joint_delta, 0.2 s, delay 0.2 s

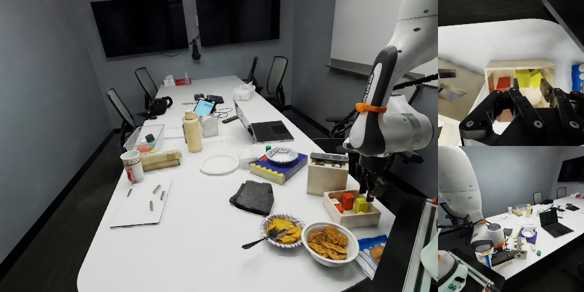R joints -43 14 2 -169 4 183 -89, 229 -208 93, 0 -1 -100, -67 74 0, 41. Camera 109 562 630, 66 -62 -43, -72 -69 -10

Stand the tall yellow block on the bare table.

R473525519518490507486499
